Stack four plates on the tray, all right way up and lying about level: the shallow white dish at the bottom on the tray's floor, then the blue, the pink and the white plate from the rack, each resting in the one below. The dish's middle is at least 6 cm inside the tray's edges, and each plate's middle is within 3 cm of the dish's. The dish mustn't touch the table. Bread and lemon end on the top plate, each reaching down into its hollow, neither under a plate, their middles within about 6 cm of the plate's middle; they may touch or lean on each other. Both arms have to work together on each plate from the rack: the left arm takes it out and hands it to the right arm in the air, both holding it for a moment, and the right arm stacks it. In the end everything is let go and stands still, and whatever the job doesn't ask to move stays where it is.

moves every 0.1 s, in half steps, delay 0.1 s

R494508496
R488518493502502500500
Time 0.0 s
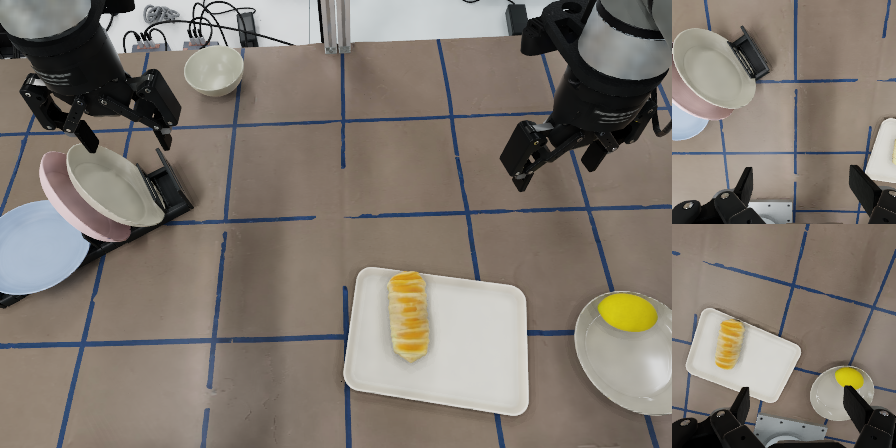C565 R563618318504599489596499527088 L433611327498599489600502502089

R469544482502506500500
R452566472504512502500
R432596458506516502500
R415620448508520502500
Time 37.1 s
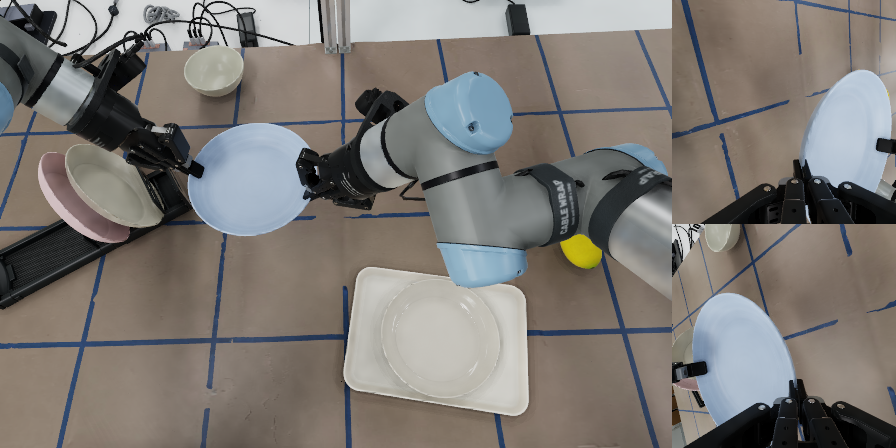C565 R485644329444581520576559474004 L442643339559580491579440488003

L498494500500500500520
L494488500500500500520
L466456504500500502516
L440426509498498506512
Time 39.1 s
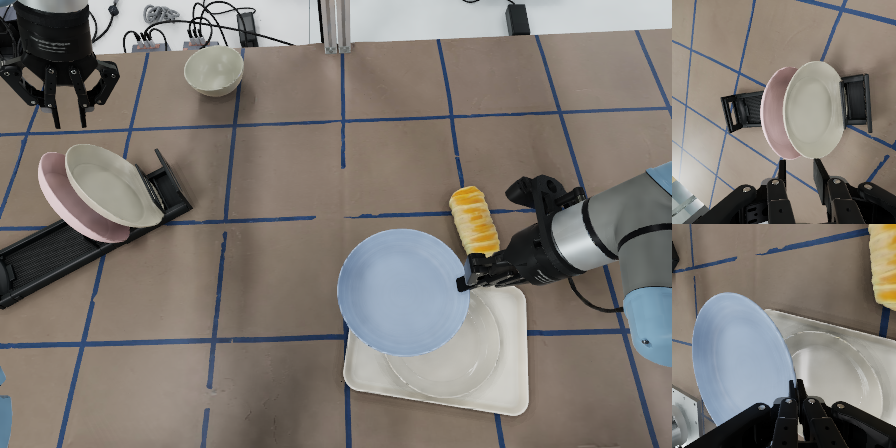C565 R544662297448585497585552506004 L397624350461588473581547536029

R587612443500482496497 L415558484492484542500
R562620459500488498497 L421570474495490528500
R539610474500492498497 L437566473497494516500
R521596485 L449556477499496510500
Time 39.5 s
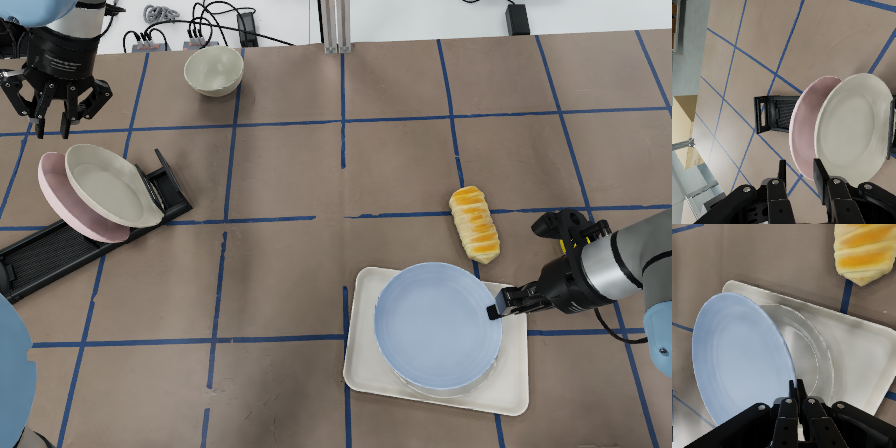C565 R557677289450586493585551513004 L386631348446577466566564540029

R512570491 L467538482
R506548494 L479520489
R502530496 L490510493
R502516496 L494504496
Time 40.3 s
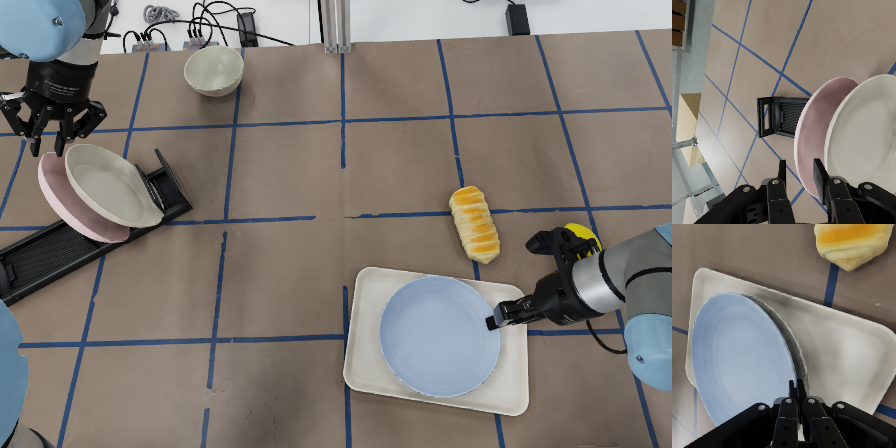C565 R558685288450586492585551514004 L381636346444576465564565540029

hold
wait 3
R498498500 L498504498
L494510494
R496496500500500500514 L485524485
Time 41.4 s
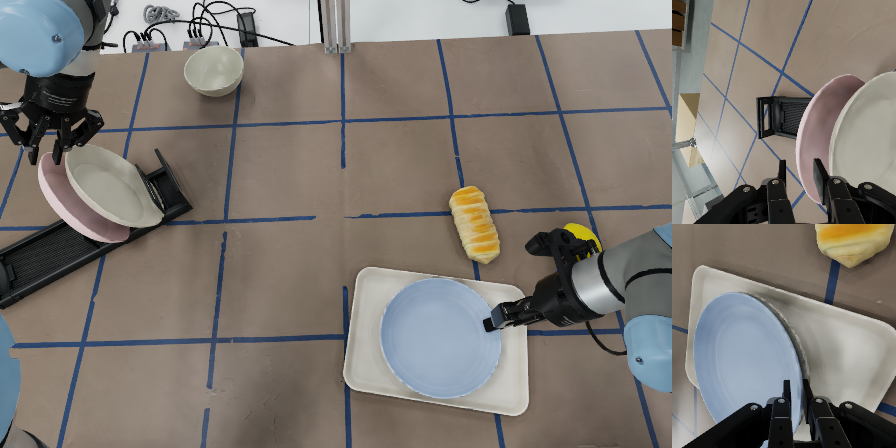C565 R558685288450586492585551514013 L379640344444576466564565540029

R524442507500500500509 L460558472500500500486
R542414508500500500510 L471542480500500500479
R557390511500500500510 L481528487500500500480
R563378511500500500512 L490516493500500500483
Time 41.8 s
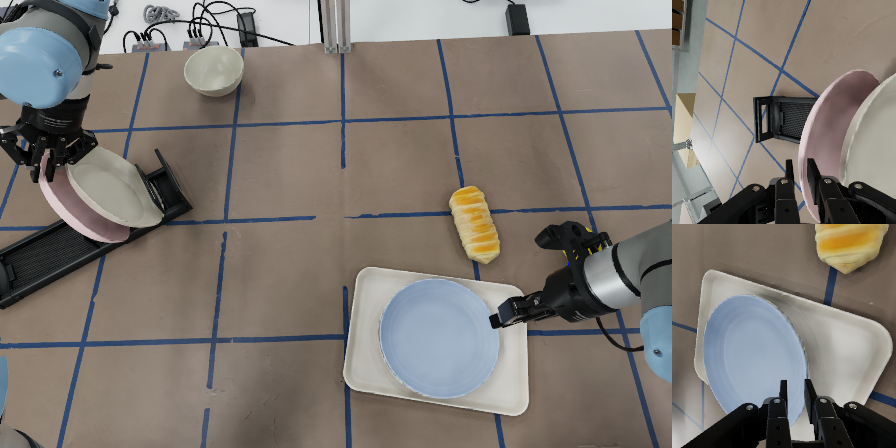C565 R561679288450586492585551514020 L374646340445576466564565540017

R565374511500500500512 L494508496500500500485
R555394509500500500508 L498504498500500500494
R544414508500500500507
R530442504
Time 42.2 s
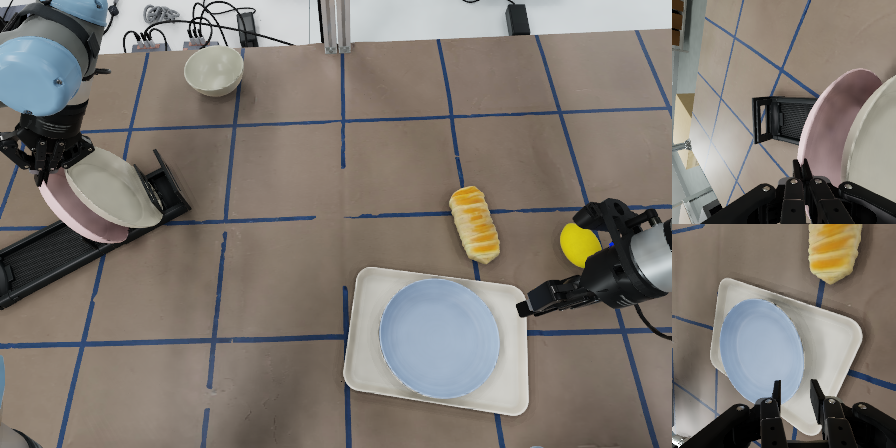C565 R568665289450586491585551514032 L373648340444576466564565540004

R518464503
R512480501
R506490502
R504494502
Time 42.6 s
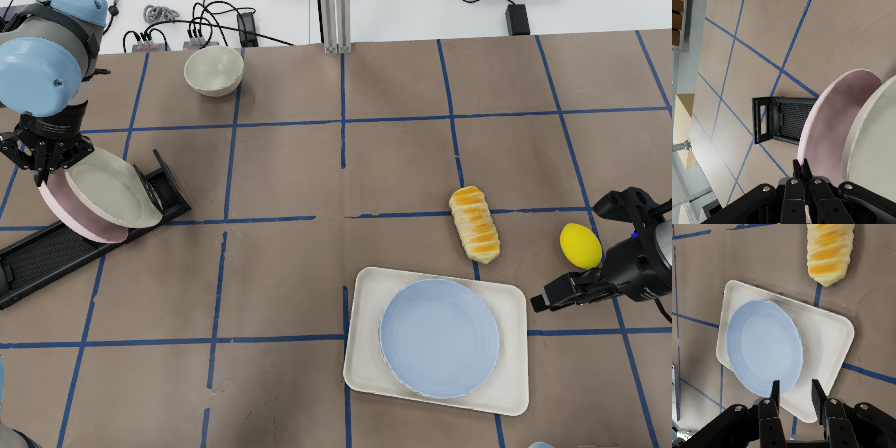C565 R570660290450586491585551513034 L373648340444576466564565540004

R502496502
hold
hold
hold
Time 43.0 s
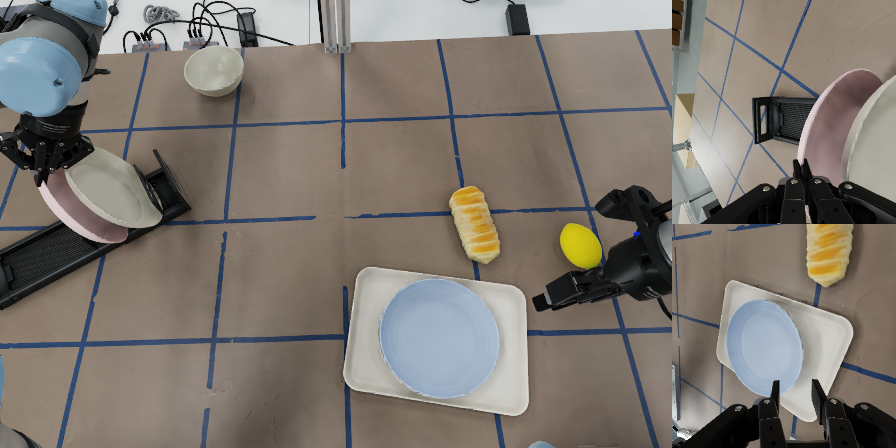C565 R571659290450586491585551514034 L373648340444576466564565540004

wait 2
R494500502 L500492498
R488498505500502500500 L498482498
R473492513500506500500 L492454494
R457486520500508502500 L488426493
R437478529500512502500 L477392487
R424472534502514504500 L469368482
R414470539502516504500 L448352467
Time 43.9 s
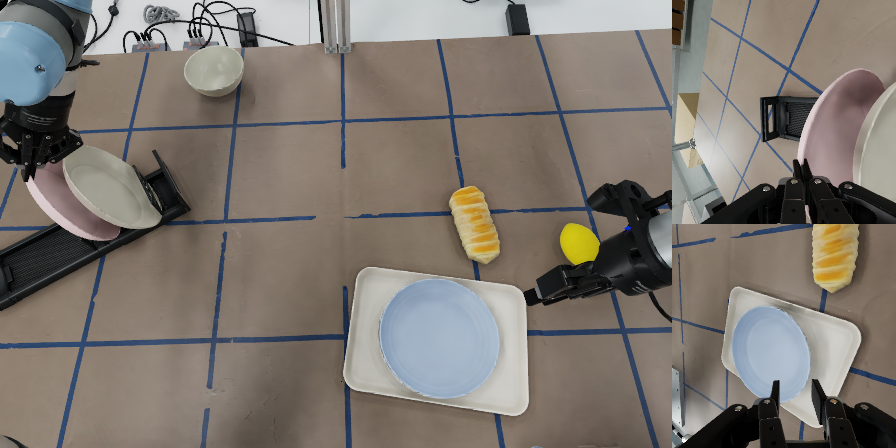C565 R566658292449586493585551511034 L371640339445576465564565540004

R408468541502516504500 L430342456
R406466543500516504500 L409336443
R404466543500516504500 L394334431
R404466543500516504500 L392340428
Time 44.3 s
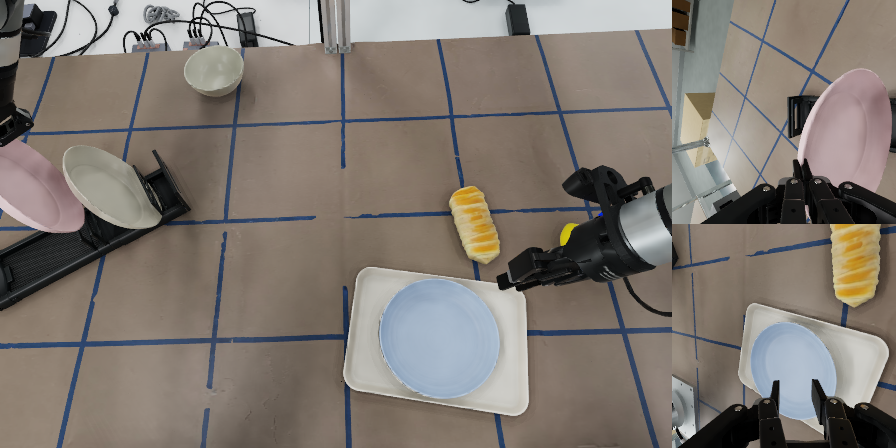C565 R556654297448585497585552506034 L363622334445576466564565540004

R404466543500516504500 L394346427502500496497
R404466543500516506500 L427374436503502490497
R404466543500516506500 L455398446507504482497
R404466541500516506500 L510442461512508469497
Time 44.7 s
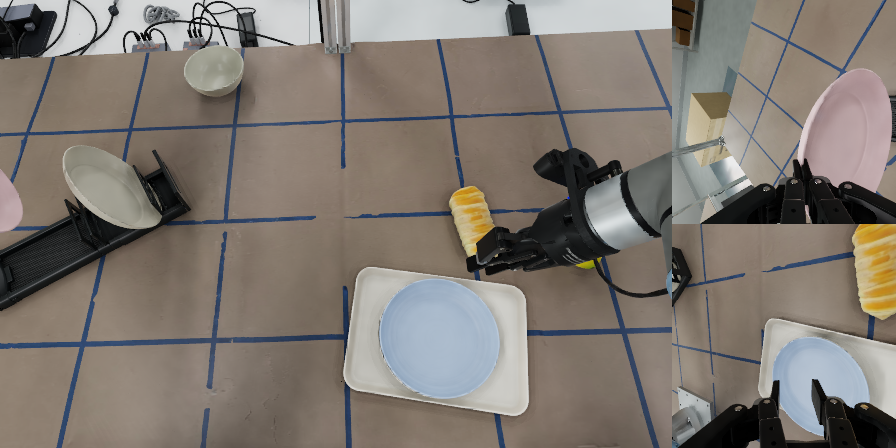C565 R545650302446584501584554500034 L351605326446577466565564540004

R404466541500518504500 L553478475516510461497
R402466541500518504500 L604520493521514449497
R402468543498518504500 L643552507523514441497
R402468543498516504500 L671576515527516435497
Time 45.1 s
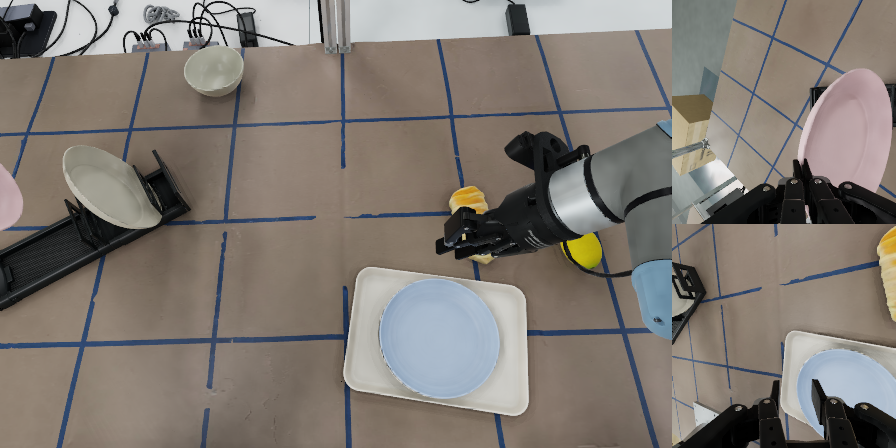C565 R534645307445584505583555494034 L355601322457586473576551541004

R402468543498516506500 L689588520528518430497
R404466543500516506500 L700594524528518428497
R404466541500516506500 L706596525528518426497
R404466541500516504500 L708598525528518426497
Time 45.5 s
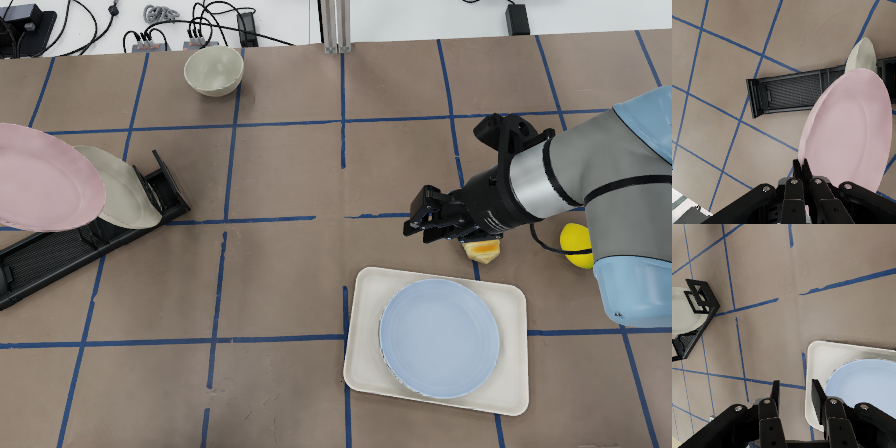C565 R522641312444582509582557489034 L376611324482597485589523540004

R404468541500516504500 L708598525528518426497
R404468541500516504500 L708596525530518426497
R404468543500518504500 L708596525530518426497
R404468543500518504500 L708594525530518426497
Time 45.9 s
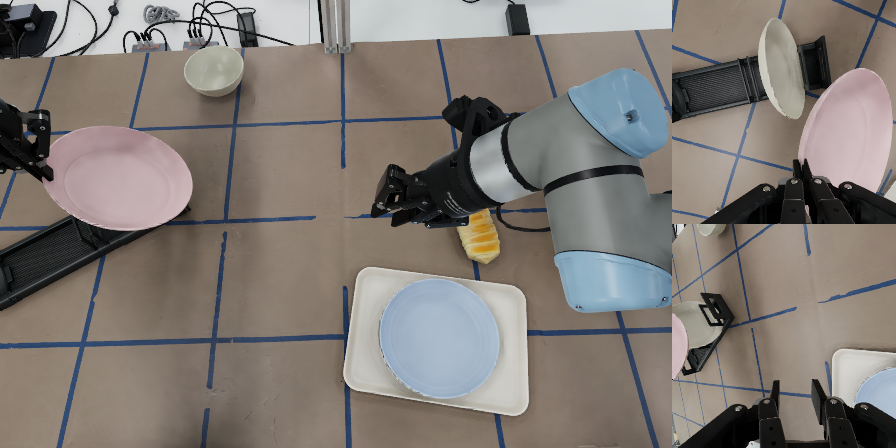C565 R511637317443581513580558483034 L401624327512599497594490534004

R404468543500518504500 L708594523530518426497
R410470539500516504500 L693588522526516431497
R416472536500514504500 L681580519525516437497
R431478530500512504500 L645564514519512449497
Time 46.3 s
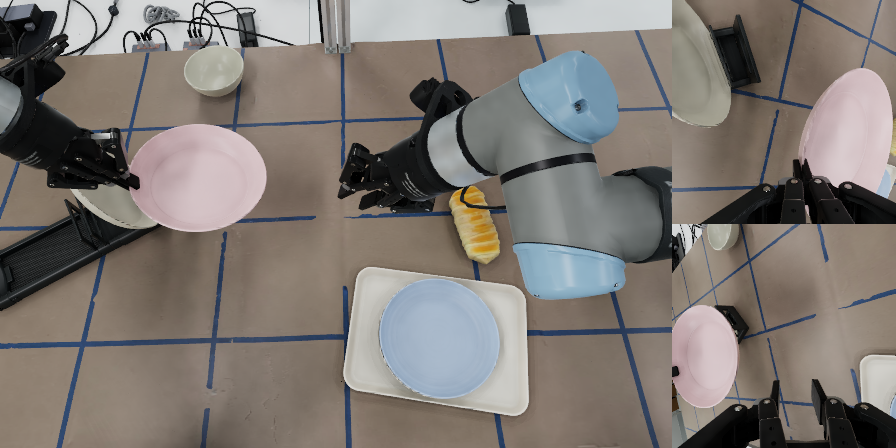C565 R500633323443581517577559478034 L425635330541591507588459524004

R445484523500508502500 L613550512516510459497
R465490514498506502500 L575532508511506473497
R478496509 L546518504505504484497
R488498505 L526508503504502492497
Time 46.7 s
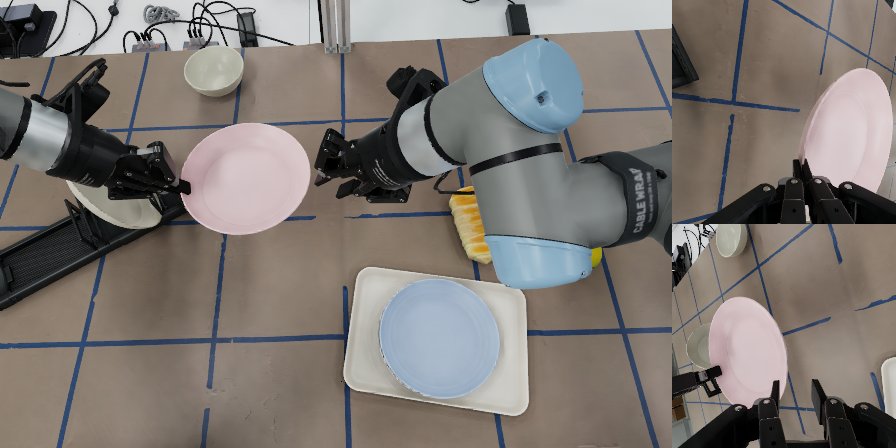C565 R493631326443580519576560475034 L439642332557582511580442517004

R494500502 L516504501
R496502500 L510502501
L506500502
L504500500
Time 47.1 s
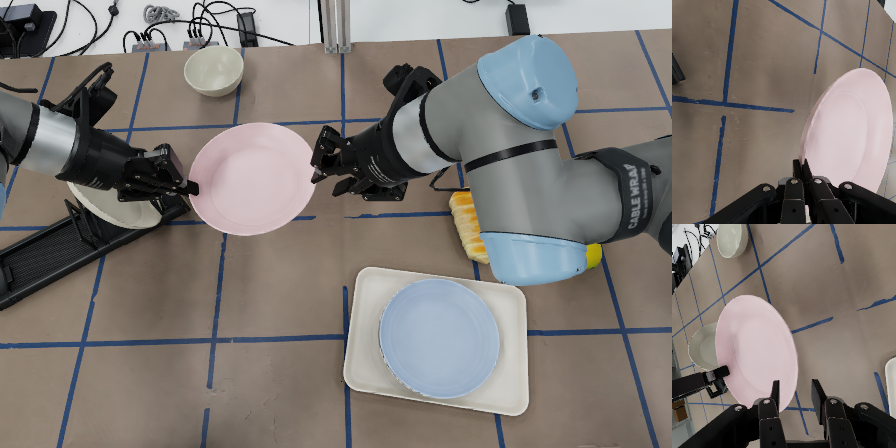C565 R492630326443580519575560474034 L441643332559580512579440515004

hold
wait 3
R498506502
R496512504
R490528509502500496495
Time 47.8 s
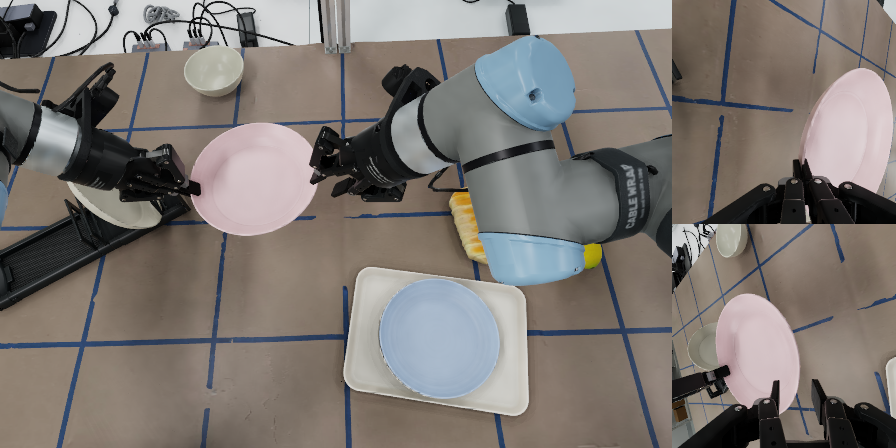C565 R492631326443580519575560474034 L442643332559580512578440515004

R485542513502500496495
R475558515500500494493
R467568518
R465566516500500496488
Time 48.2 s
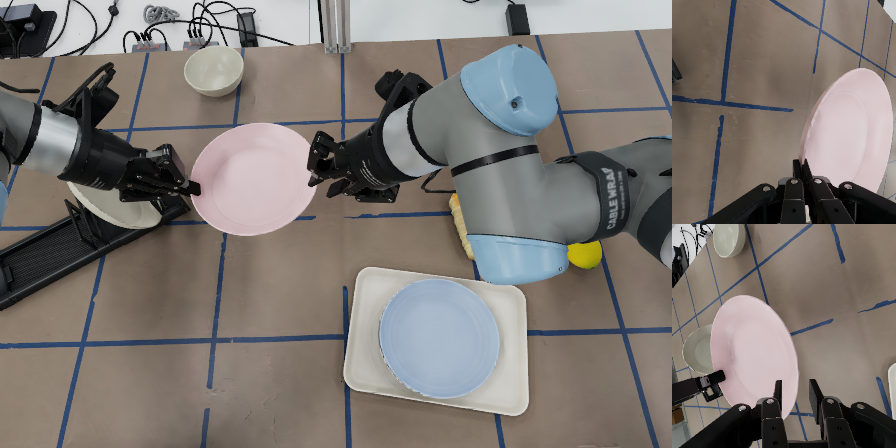C565 R490635328444581520576559474029 L442643332559580512578440515004

R467560514500500498489
R475542511500500500477
R482526507500500500477
R490514505500500500482
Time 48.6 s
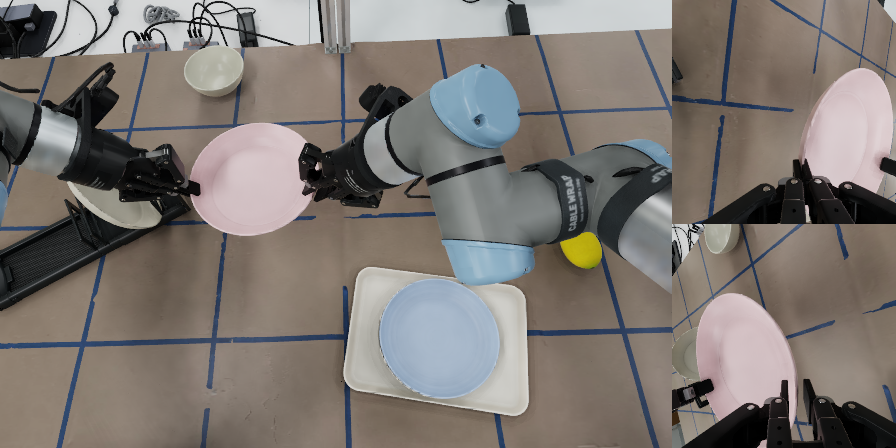C565 R486642329445581519577558474018 L442643332559580512578440515004

R496508502500500500483
R498502502500500500495
R498500500500500500495
R500500500
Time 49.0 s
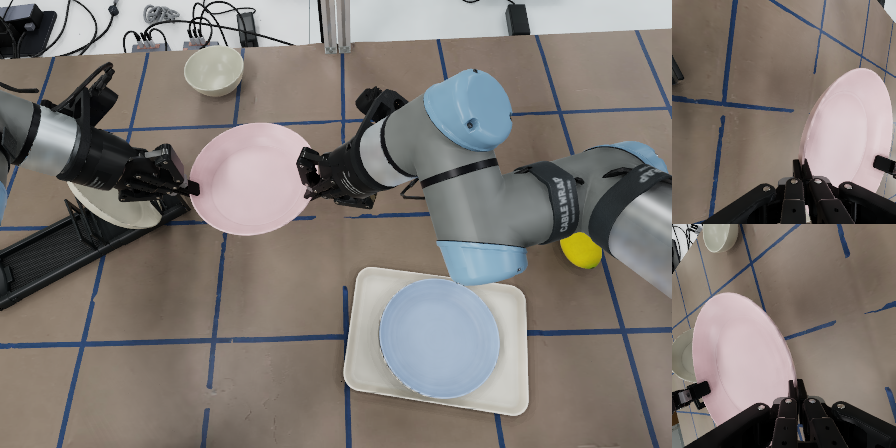C565 R485644330445581519577558474004 L441643332559580512579440515004

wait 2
L502500500500500498514
hold
L500494500500500498518
L496490498498500500518
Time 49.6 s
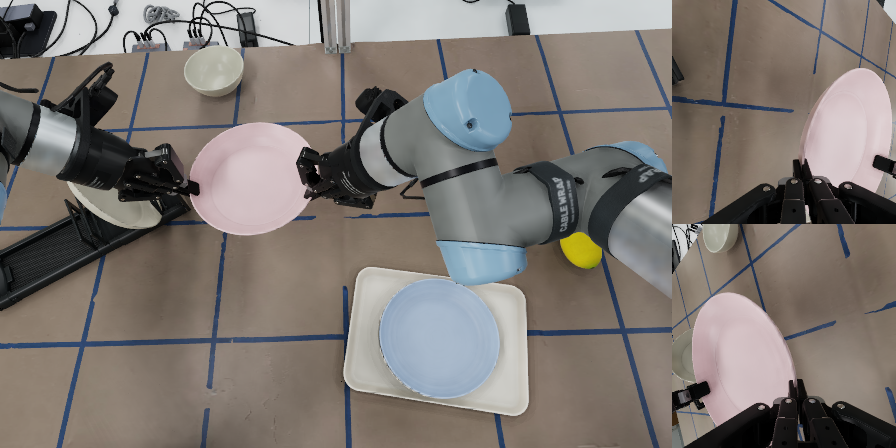C565 R485644330445581519577558474004 L442643332559580512578440515013

L470462496498500502515
L446434493496500504511
R512502493500498500496 L420414498495496514509
R523506487500496500496 L402402501491494522508
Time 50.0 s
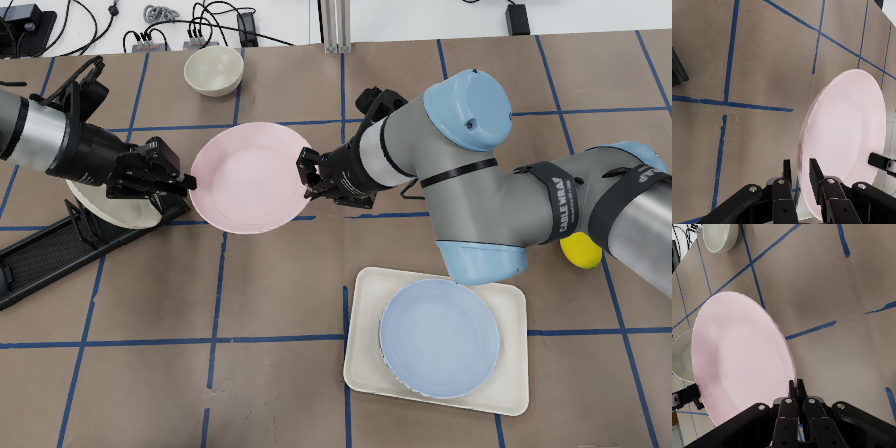C565 R485644330445581519577558474004 L438638332558581511579441516027

R558516465500488498496 L393412514486488537500
R589524447500482496496 L387422526481484549500
R626534427500476496496 L386444542473480563500
R651542410500470494496 L387464554468476576500
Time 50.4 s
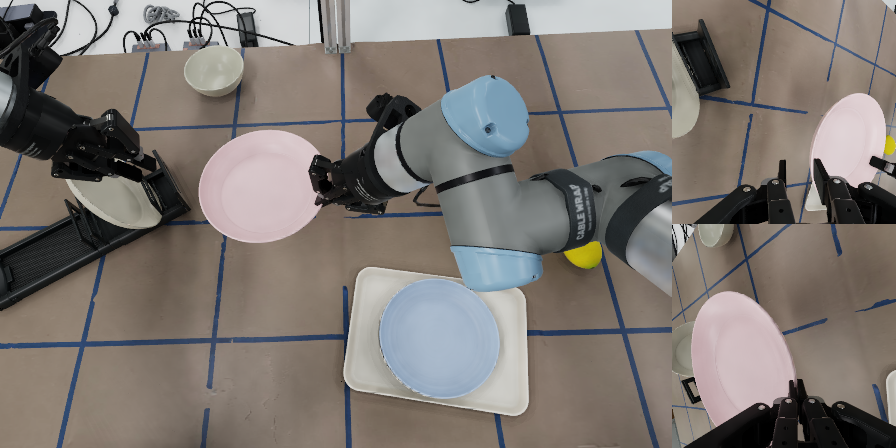C565 R493646325445582516579557478004 L424627334544589509586455523029

R671548399500468494496 L387478564464474586500
R681550392500466494496 L388486570465472592500
R686552388500464494496 L388492574465470594500
R688554386500464494496 L390496574465470594500
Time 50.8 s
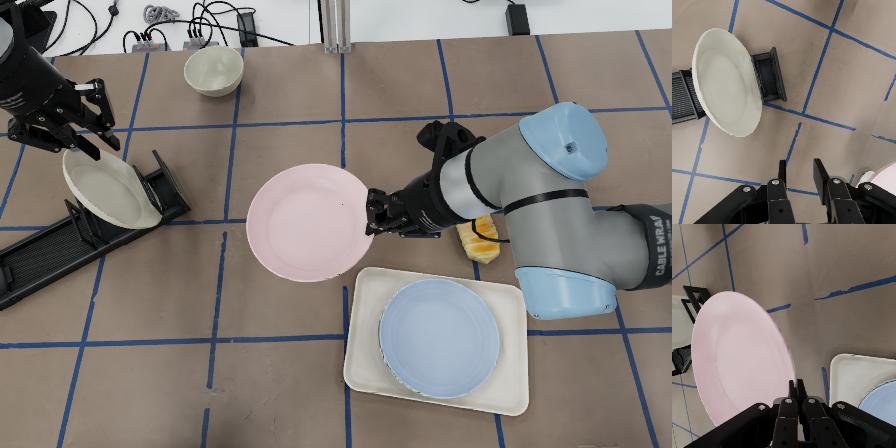C565 R514652314446583509583555489004 L411625341509600497593492537029

R688554384498462494496 L395508566468474586500
R686554384498462494496 L399520557470476580500
R676562391498464494496 L408542541475480565500
R665568397498468496496 L413560527479484553500
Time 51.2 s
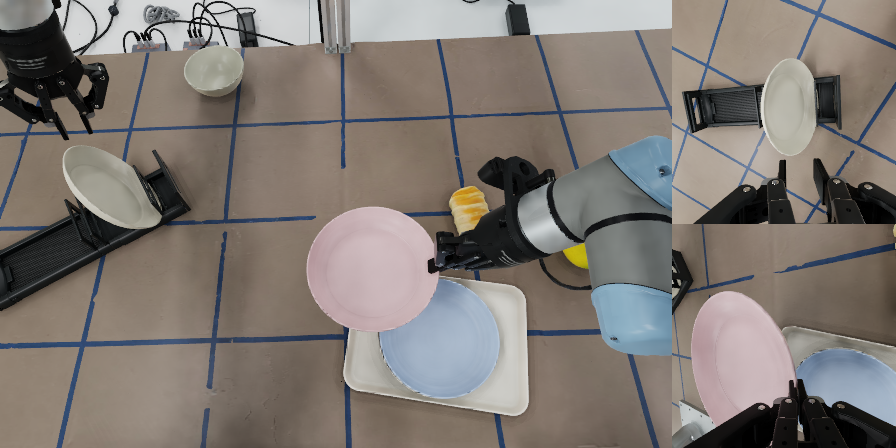C565 R534657302447585501585553500004 L399626348479597485586526545029

R639582411500472496496 L426576510486490537500
R618596424500476496496 L438586495489494525500
R587608443500482498496 L453578490495496514500
R562618459500488498496 L465566488496498508500
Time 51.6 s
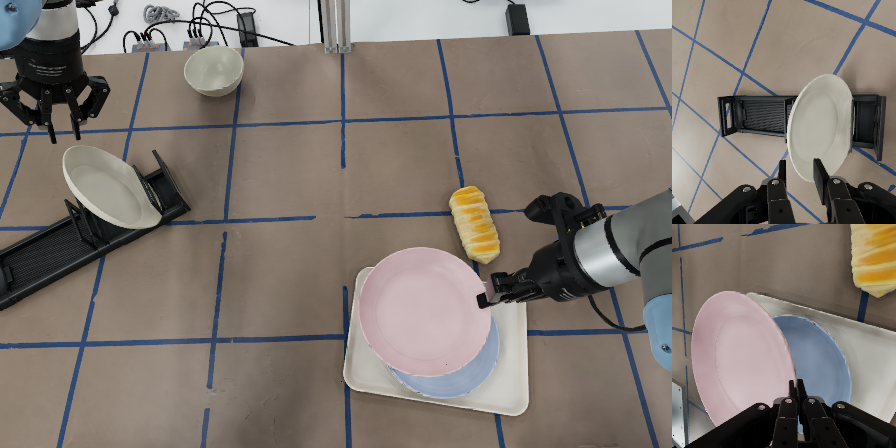C565 R552667292449586494585551510004 L390633350463590477577543547029

R537608476500492500496 L475546489
R521594485 L486530493
R510568491 L492518496
R506546494 L496512498
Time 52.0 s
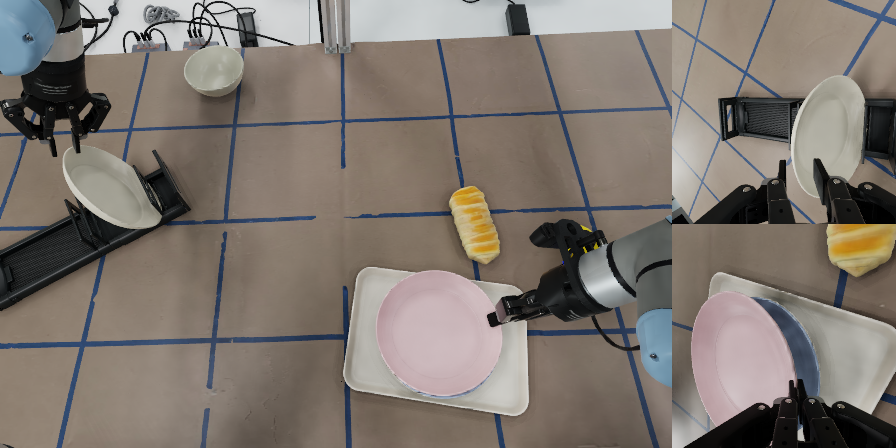C565 R557680288450586492585551514004 L387639349461589476576546547029

R504528496 L498508498
R502516498 L500506498
R502508498
R500504498
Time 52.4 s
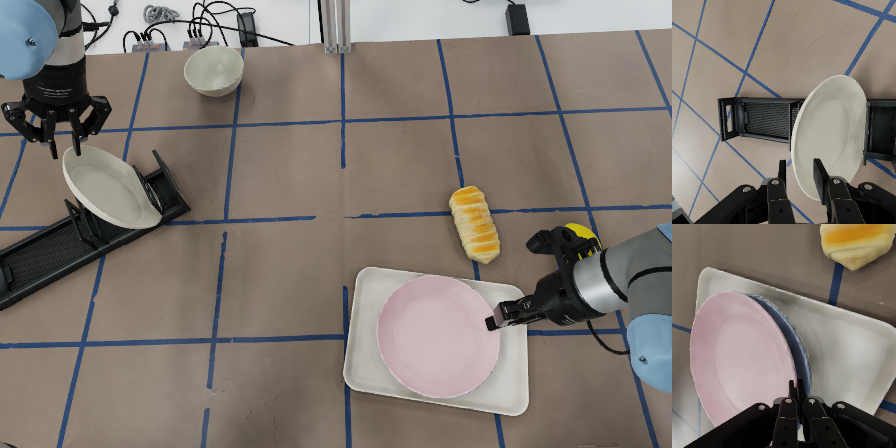C565 R558684288450586492585551514004 L386640348461589476575546547029

R500502498
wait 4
L496502498
L494506496
R498496500500500500514 L485520491
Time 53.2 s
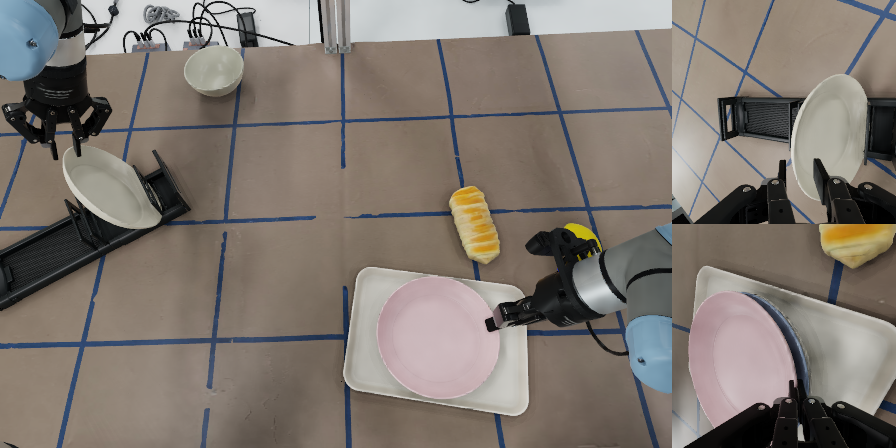C565 R558684287450586492585551514004 L386641348461589476575546547029

R498494500500500500507 L477532485
R500486502500500500514 L471546481500500500494
R504476504500500500514 L467556478500500500494
R514458505500500500506 L469556480500500500484
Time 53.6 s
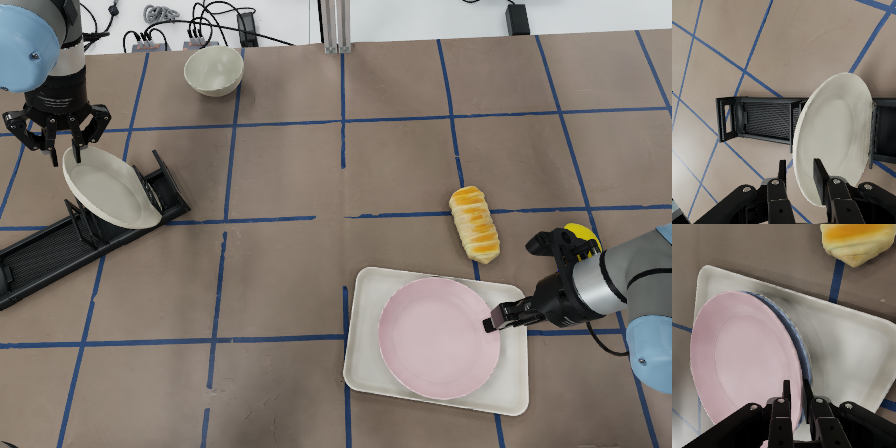C565 R558684287450586492585551514013 L384644347461589475576546547029

R524442507500500500509 L473552483500500500484
R540414508500500498510 L479536487500500500479
R555390511500500498510 L486522493500500500480
R563380511500500498512 L492512496500500500485
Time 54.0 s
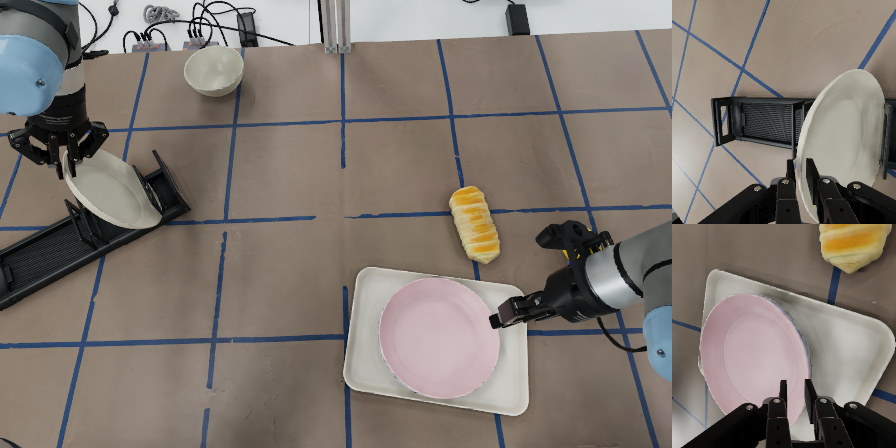C565 R560677288450586492585551514020 L381650345461589475576546547014

R565374511500500500512 L496506498500500500487
R555394509500500500508 L496504498500500500495
R544414508500500500507 L498504498
R530444504
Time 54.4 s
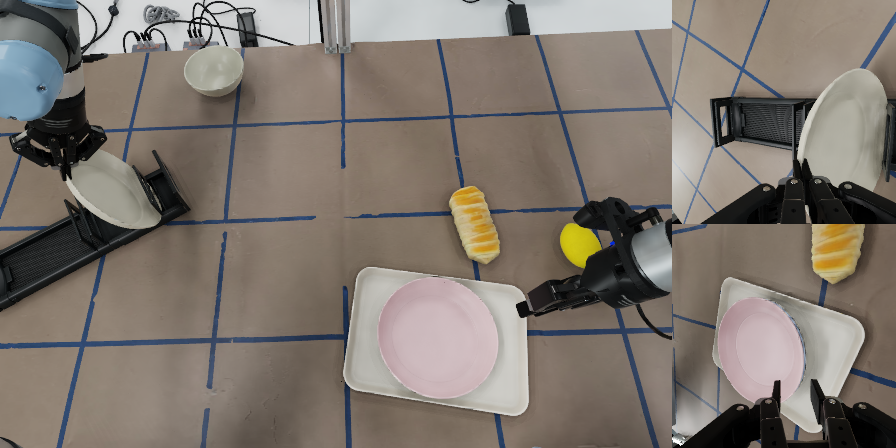C565 R567663289450586491585551514032 L381651344461589475575546547004

R518466503
R510482501
R506490502
R504494502
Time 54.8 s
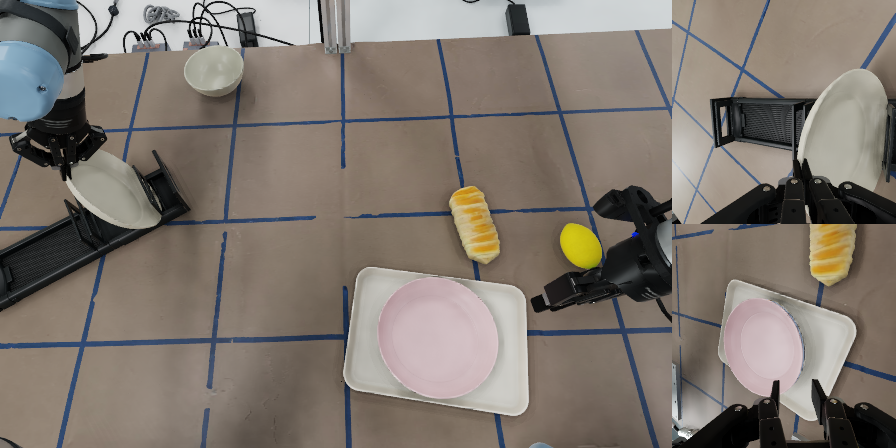C565 R570658289450586491585551514034 L381651344461589475575546547004

R502496502
hold
hold
hold
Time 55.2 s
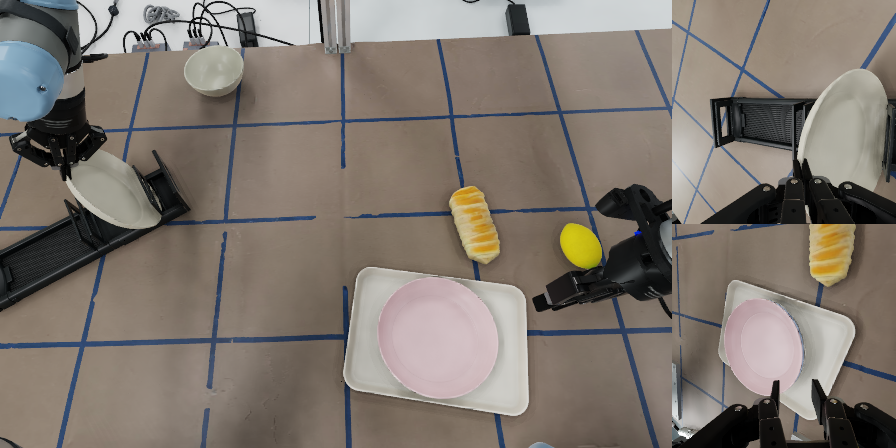C565 R570658289450586491585551514034 L381651344461589475575546547004

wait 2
R492498504500502500500 L496494496
R484496507500504500500 L492486494
R461488518500508502500 L481462489
R439480529502512504500 L473440483
R414470541502516504500 L463408478
R394464550502518504500 L452384472
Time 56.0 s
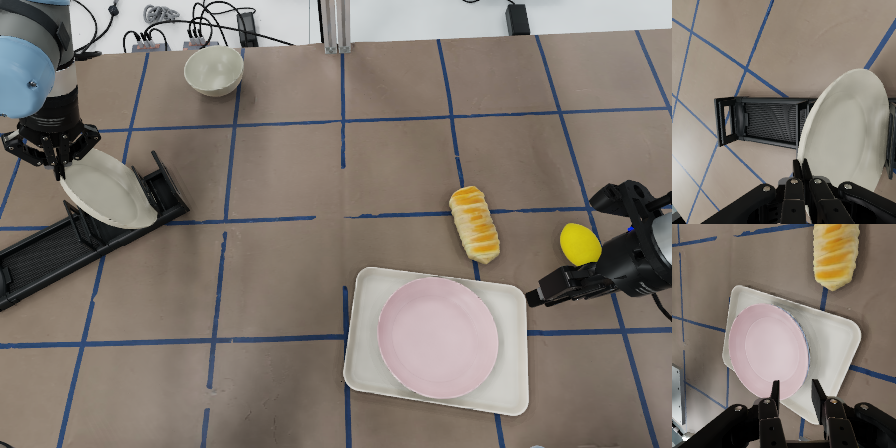C565 R565656292449586493585551511034 L379647343461589475576546547004

R381460554500520506500 L450368467502500498497
R373456557500522506500 L450358463504500496497
R369456559500522506500 L472370463505504488497
R367456559500524506500 L496384464509506481497
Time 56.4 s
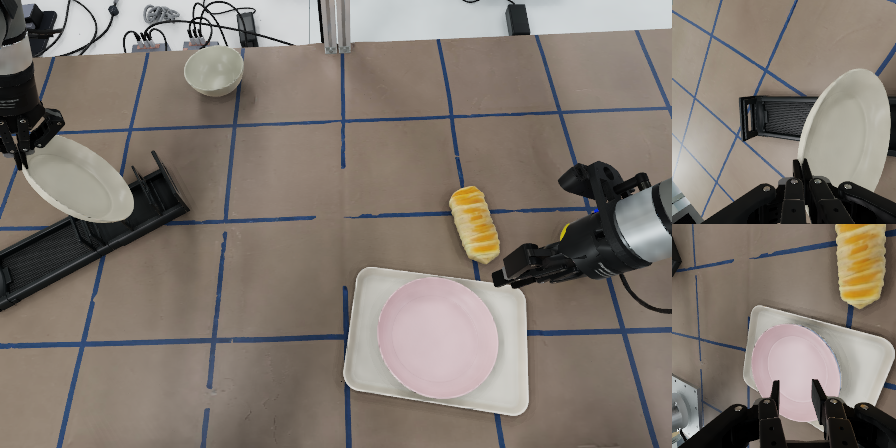C565 R552651298447585498585553504034 L373631339462589476576545547004

R367456559500524506500 L536420468514510469497
R367454559500524506500 L571448472518512459497
R365454559500524506500 L613488478523516445497
R365454559500522508500 L647522482527520435497
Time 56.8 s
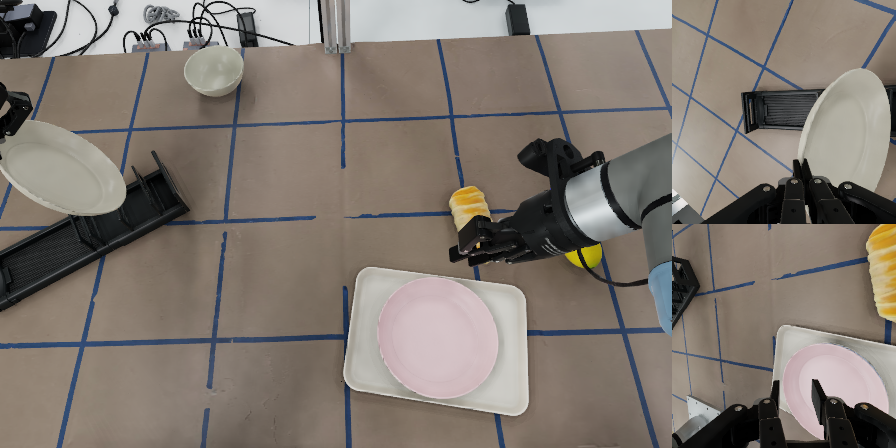C565 R538646305446584503584554497034 L376623336472594481582534546004

R365456559500522508500 L672544487530522428497
R365456559500522508500 L688558490532524424497
R365456559498522506500 L696564492532526422497
R365456559498524506500 L700566491534526420497
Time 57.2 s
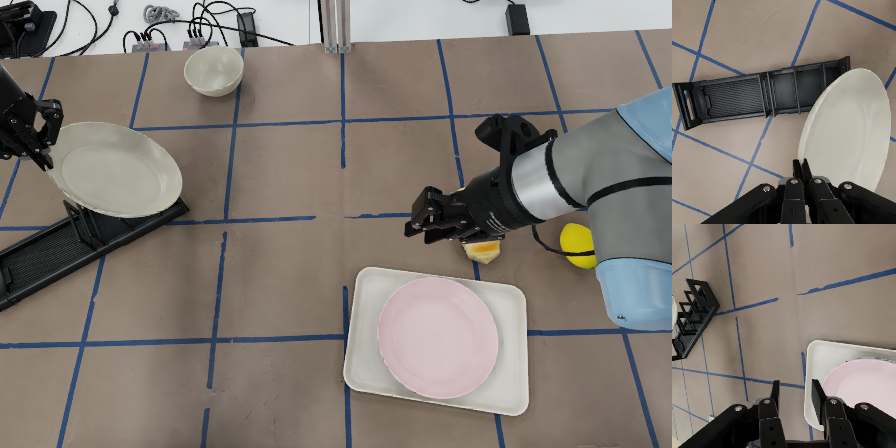C565 R520640313444582510581557488034 L398628334503600495592500540004

R365456559498524506500 L702566491534526420497
R367456559500524506500 L702566489534524418497
R375458557500522506500 L688562490532522424497
R383462552500520506500 L674556491528522430497
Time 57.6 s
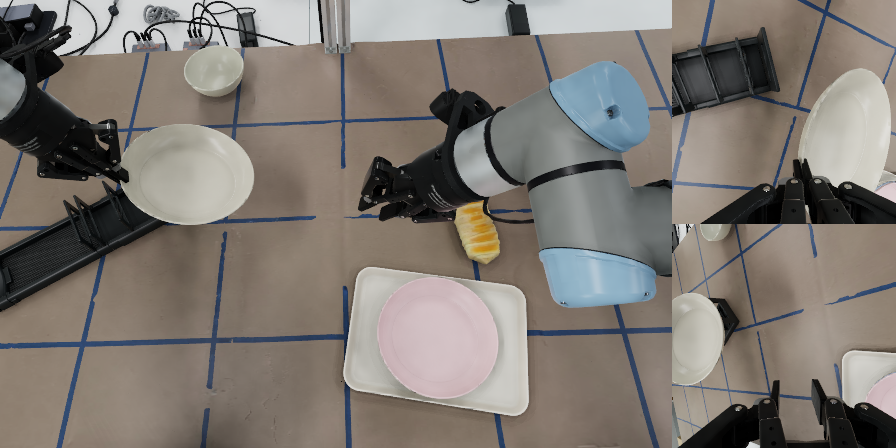C565 R506635319443581514579558481034 L420636333532595505590469529004

R406470543500516504500 L636542493523516445497
R426478532500512504500 L604532495518514457497
R451486521500508502500 L568520496513508473497
R471494512 L542512498507506484497
